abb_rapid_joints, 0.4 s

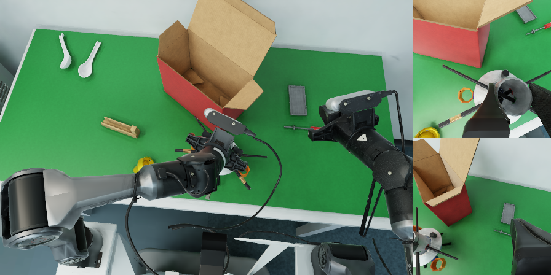R joints 0 56 -45 31 33 -38, 294 -242 256, 77 27 -57, 33 -94 0, 0. L joints -68 94 -68 38 47 -66, 236 -26 166, 55 -23 -80, -43 -90 -4, 46. Camera -30 1 861, 38 2 -93, 7 -100 0
T_ROB_R: MoveAbsJ [-0.1,55.8,-44.6,31.0,33.5,-37.6], vmax, fine, tool0;
T_ROB_R: g_MoveTo 0.0;
T_ROB_L: MoveAbsJ [-68.4,93.7,-67.6,38.4,47.3,-65.5], vmax, fine, tool0;
T_ROB_L: g_MoveTo 46.0;

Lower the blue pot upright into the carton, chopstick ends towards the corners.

T_ROB_R: MoveAbsJ [0.0,56.2,-44.5,30.5,33.4,-36.7], vmax, fine, tool0;
T_ROB_L: MoveAbsJ [-67.9,90.3,-78.9,32.3,56.4,-55.8], vmax, fine, tool0;
T_ROB_L: g_MoveTo 0.0;
